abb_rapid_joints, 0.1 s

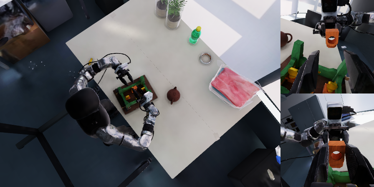R joints -52 -60 66 2 91 -7 56, 271 -10 185, 4 99 11, 94 0 -35, 24. L joints -32 41 -8 1 -47 39 -73, 268 43 174, 1 -100 -1, -94 -1 34, 38. Camera 107 -282 1257, 15 21 -97, 79 -61 -1
T_ROB_R: MoveAbsJ [-51.6,-59.7,65.8,2.0,91.2,-6.7,55.8], vmax, fine, tool0;
T_ROB_R: g_MoveTo 23.7;
T_ROB_L: MoveAbsJ [-31.9,40.6,-8.4,1.0,-47.5,39.0,-72.8], vmax, fine, tool0;
T_ROB_L: g_MoveTo 38.3;

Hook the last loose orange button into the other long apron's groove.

T_ROB_R: MoveAbsJ [-59.3,-63.8,68.5,-1.0,86.9,2.7,51.2], vmax, fine, tool0;
T_ROB_R: g_MoveTo 0.0;
T_ROB_L: MoveAbsJ [-29.2,48.7,-3.8,-7.6,-47.9,43.7,-67.2], vmax, fine, tool0;
T_ROB_L: g_MoveTo 38.8;
